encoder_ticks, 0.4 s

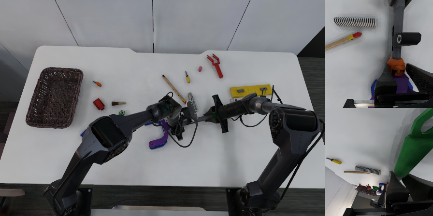R joints -6 118 -56 51 42 24, 340 -218 27, 9 55 -83, -94 -22 -25, 22. L joints -50 133 -95 -6 46 29, 296 -72 33, 4 -18 -98, -96 -27 1, 51. Camera -9 15 903, 41 -3 -91, -1 -100 3
1982,3387,1413,2632,2520,2322,22,1483,3564,969,1978,2577,2381,51

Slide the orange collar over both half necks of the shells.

1979,3391,1410,2630,2525,2321,0,1354,3532,1100,2452,2461,1924,50
